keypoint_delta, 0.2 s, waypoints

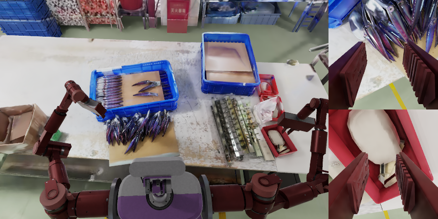R 724 1099 581, 1 100 0, 96 -1 -29, 24. L -400 991 649, 19 98 8, 86 -12 -50, 32. Camera 1221, -2 82 57, 100 2 0

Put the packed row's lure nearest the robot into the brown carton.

R500500500504500499496500501 L504506526506497491521499496
